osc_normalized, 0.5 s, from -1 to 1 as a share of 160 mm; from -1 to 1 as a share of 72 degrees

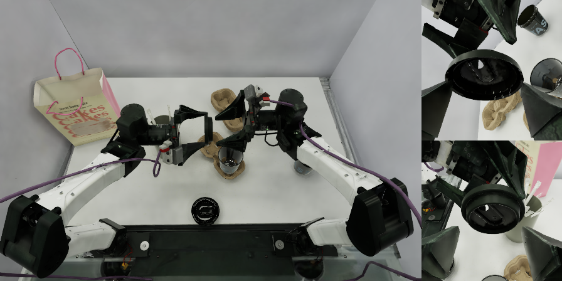R 270 -24 288, -3 100 -1, 100 3 0, 84. L 271 27 280, 4 -100 -3, -58 0 -81, 89. Camera -112 10 854, 52 -1 -86, 0 -100 1

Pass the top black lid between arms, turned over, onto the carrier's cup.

[0.001, 0.068, -0.003, 0.000, 0.000, 0.000, -0.78, 0.000, 0.001, -0.003, 0.001, 0.002, 0.000, -0.82]
